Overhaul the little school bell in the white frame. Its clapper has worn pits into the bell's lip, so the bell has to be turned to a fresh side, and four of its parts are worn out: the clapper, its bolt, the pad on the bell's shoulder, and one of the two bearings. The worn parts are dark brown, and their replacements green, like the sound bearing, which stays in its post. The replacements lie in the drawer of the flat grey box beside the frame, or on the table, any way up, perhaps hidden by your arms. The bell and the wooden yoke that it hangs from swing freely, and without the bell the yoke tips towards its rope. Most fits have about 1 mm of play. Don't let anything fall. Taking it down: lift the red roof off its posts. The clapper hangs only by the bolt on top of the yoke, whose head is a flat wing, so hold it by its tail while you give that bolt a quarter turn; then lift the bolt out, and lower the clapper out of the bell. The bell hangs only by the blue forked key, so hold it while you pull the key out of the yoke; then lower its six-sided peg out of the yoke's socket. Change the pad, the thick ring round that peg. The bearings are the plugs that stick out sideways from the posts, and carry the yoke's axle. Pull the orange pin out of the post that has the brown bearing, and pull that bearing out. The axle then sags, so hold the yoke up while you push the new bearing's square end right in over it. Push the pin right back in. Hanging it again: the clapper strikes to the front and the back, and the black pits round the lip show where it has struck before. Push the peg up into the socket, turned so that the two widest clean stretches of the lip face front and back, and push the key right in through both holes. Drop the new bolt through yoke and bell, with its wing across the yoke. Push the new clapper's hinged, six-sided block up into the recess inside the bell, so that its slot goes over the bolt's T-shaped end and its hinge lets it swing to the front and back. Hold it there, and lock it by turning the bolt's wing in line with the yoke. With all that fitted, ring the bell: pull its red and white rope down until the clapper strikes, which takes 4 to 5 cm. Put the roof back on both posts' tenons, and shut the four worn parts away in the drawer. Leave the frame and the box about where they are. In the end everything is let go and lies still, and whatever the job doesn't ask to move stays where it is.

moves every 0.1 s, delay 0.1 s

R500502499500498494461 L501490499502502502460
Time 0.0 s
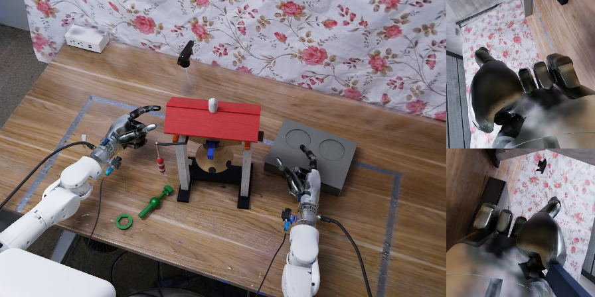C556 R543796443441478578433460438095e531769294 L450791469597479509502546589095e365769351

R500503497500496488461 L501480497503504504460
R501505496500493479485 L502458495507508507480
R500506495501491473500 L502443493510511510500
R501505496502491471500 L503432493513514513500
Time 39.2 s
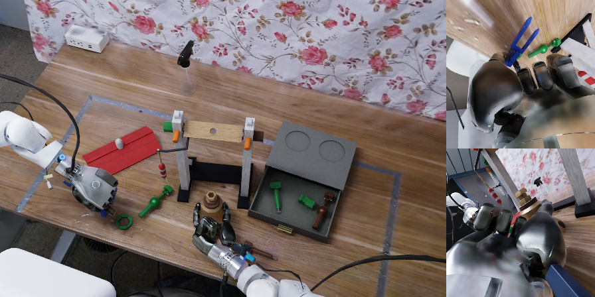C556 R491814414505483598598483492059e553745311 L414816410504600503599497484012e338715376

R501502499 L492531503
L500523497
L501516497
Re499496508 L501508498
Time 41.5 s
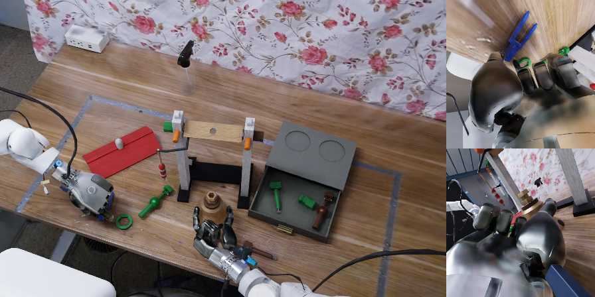C556 R492813409505483598598483492077e555741311 L411823411504600503598496483026e340719377

R505493473495501502500 L515477501505506500500
R502492484491502505500e514479491 L528489499508511500500
R498487498483504509500e516471495 L537495495508514499500
R495487506477505510500 L539496494508515499500
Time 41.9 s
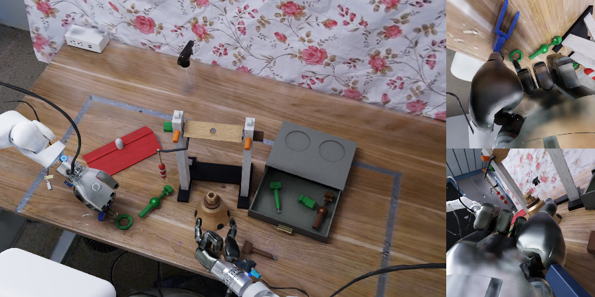C556 R494811401508494599599487491077e561735305 L418817410505599509596498473026e340716378

R493483508475507511500 L530497497506511499500
R493483508476508512500 L521497498504507499500
R493484506476508512500 L509498501502503499500
R494485507476508511500 L504498502
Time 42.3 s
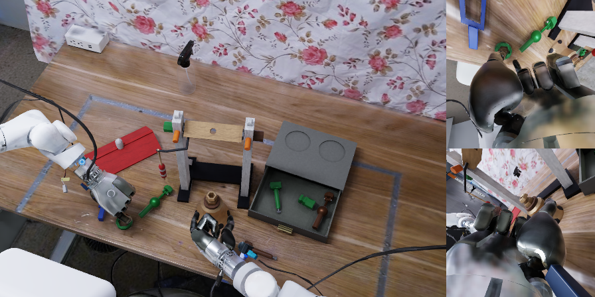C556 R493807403517532593598498482077e566722303 L427816408507599515592499460026e344717381

R495484508476509511500 L501499502
R495483509476509510500 L500499502
R496482511477509510500 L500499502
R496482513477509510500 L500499502
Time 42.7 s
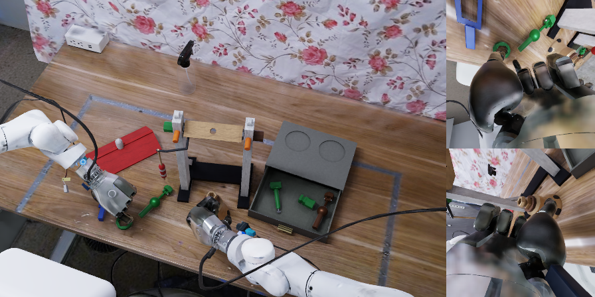C556 R492805405522566572595504468077e568712305 L428816408508598515591499459026e344717382

R497482515477509510500 L500500502
R499481518477509510500e494480526
R502480521479508508500e492483528
R502480523481508507500
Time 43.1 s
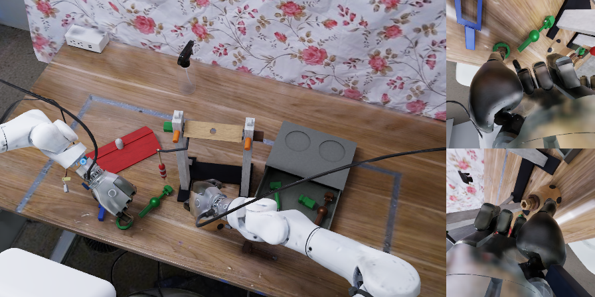C556 R491800408517590540589503454077e566704315 L428816409508598516591499460026e344717382

R502484520487506505500
R503489515492503503500
R503497506496501501500
R502498504
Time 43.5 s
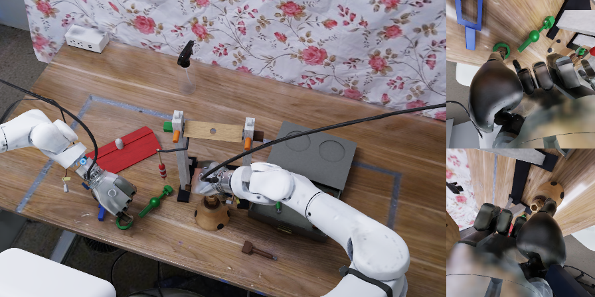C556 R491796414513597522585500448077e563700323 L428816409508598516592499460026e344717382

hold
hold
hold
hold
R500508501500499500480 L500506500500503500531
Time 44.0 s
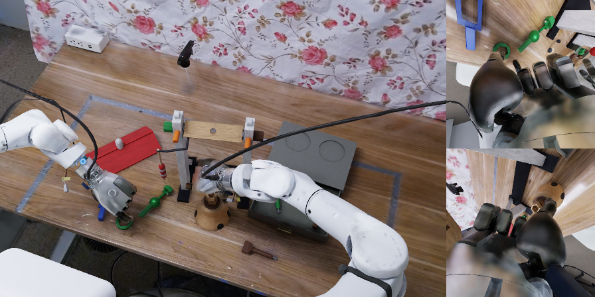C556 R491796414513597522585500448077e562700324 L428816409508598516592499460026e345717382

R501517502500497500480 L499512501501507500531
R501527500500498500492 L501519499500506500517
R502532498 L502523498
R500528497 L501522496
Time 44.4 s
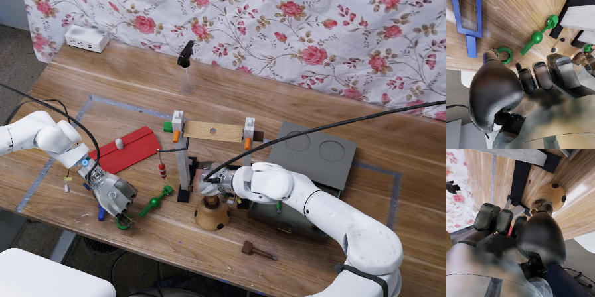C556 R491802416513596523587501450057e561702326 L428821410509598517589500454056e347719383

R500521497 L500518496
R500511498 L500510496
R501505499 L500504497
R500502499 L500501497
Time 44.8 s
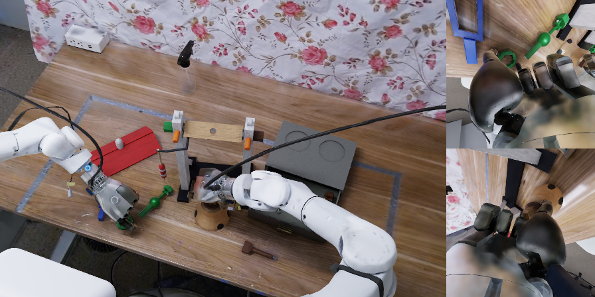C556 R491808415513597523587500450057e561705327 L428826410509598516589500454056e349721384

L500501498
L500501498
R500502499
hold
hold
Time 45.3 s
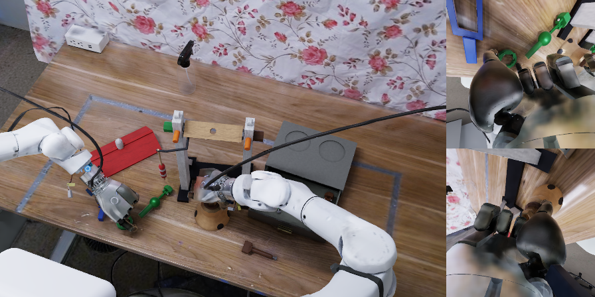C556 R491808415513597523587500450057e561706327 L428826409509598516589499454056e349722384

hold
R500500500500500500472 L500500500500500500473
R500500500500500500472 L500499500500500500473
R500500500500500500491 L500499500500500500489
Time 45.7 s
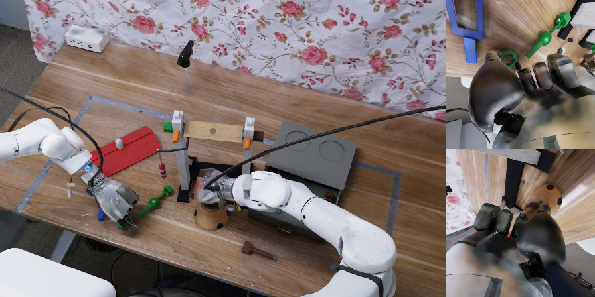C556 R491808415513597523586500450042e561706327 L428826409509598516589499454044e349722384

R500500500500500500491 L500500500500500500490
R500500500500500500491 L500500500500500500490
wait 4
R500491500 L500489500
R500483500 L500478500
R500471501 L504465502
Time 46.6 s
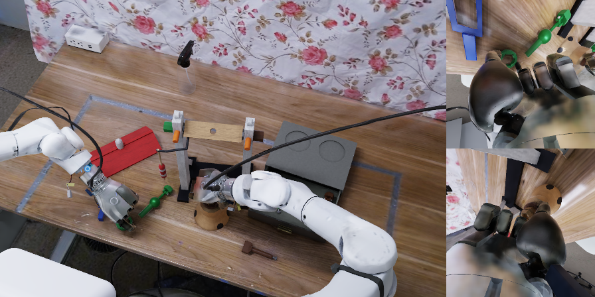C556 R491807414513597522587500450042e561705326 L428824408509598515588499453043e349721384

R500465502 L507458502501498500490
R500466503 L524465497501493500490
R501470503 L539476492502488500490
R515482497501502501490 L549482488502486500490
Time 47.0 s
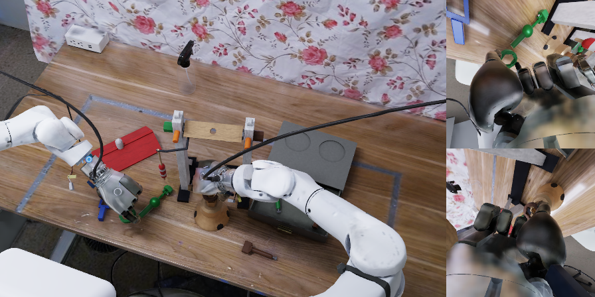C556 R491796414513597522586500450042e563700323 L435811407508598516592499461043e346716383

R529490492502505502490 L552484487503486500490
R549504490502508502490 L554482491505485500490
R559511490501510503490 L556480492505484500490
R566519494499512503490 L556478496505483499490
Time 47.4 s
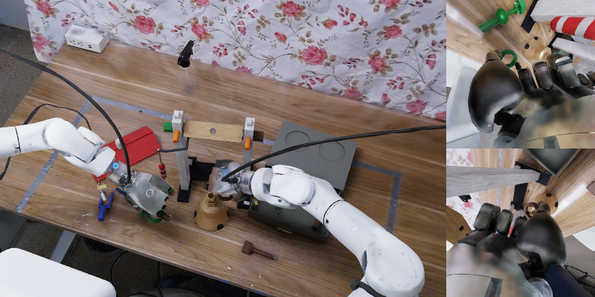C556 R504793412512596524583504444042e567699314 L455804404502598522599501483043e348717384

R567523497498512503490e505514478 L556476499506483499490
R566526501497512502490e502515488 L555476504505480498490
R566527504497513502490 L556475507505478496490e531523509
R561526506498512501490 L548481512500475496490e533527507
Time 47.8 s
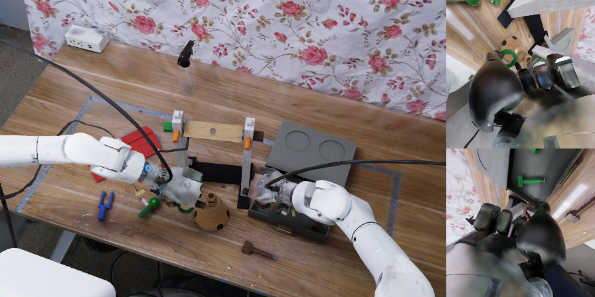C556 R530802411511597519573505431042e569704307 L475795408496595530599501513043e356721388

R558527504497512500490 L543486513495473495490
R540528502497508500490 L527497513491477496490
R527529500498505500490 L516503511489481496490
R511531499 L506512508493489498490
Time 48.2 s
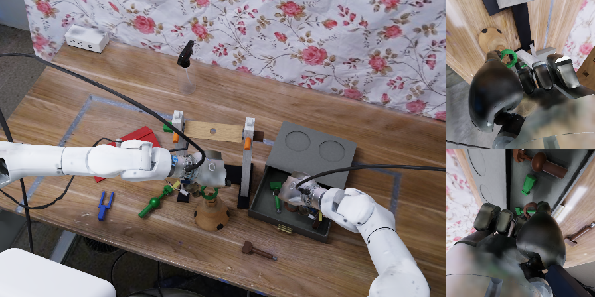C556 R549812413513598515563504422042e568708309 L489790414492597521589498546043e367729390

R505533498 L502515503497495500490
R500526498 L501511499
R501518498 L500505499
R501507500
